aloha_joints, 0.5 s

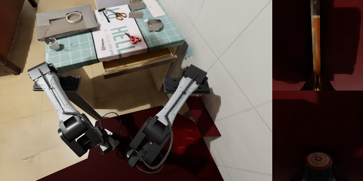R joints 143 189 100 -1 0 17, -276 -106 19, 0 -1 -100, 81 59 0, 25. L joints -141 189 82 22 -2 -23, -224 122 13, -5 -9 -99, -88 47 0, 7. Camera -284 -77 957, 43 1 -90, 2 -100 0
[-2.467, 3.292, 1.434, 0.376, -0.043, -0.406, 0.07, 2.502, 3.298, 1.743, -0.024, 0.000, 0.301, 0.26]

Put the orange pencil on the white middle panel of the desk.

[-2.471, 3.111, 1.219, 0.401, -0.042, -0.461, 0.01, 2.487, 3.094, 1.485, 0.023, -0.001, 0.304, 0.14]
